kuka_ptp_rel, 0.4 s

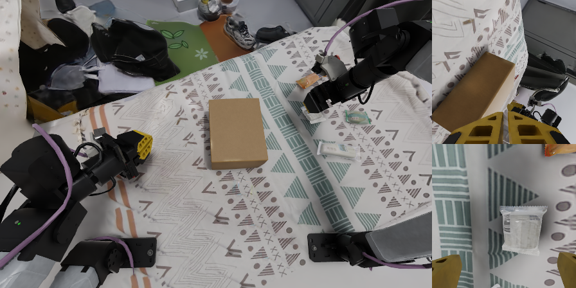R joints 4 112 93 -63 -4 -21, 404 -270 93, 14 7 -99, 43 -91 -1, 75. L joints -3 51 23 -5 32 -92, 275 208 150, 69 -56 -45, 55 0 83, 3. Camera 138 48 551, 29 -1 -96, -2 -100 1

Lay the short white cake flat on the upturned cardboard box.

R: PTP_REL {A1 0.32, A2 -0.40, A3 -0.42, A4 0.71, A5 -0.33, A6 -0.35}
R: GRIP(76.2)
L: PTP_REL {A1 0.24, A2 0.00, A3 0.14, A4 -0.42, A5 -0.24, A6 0.32}
L: GRIP(3.6)
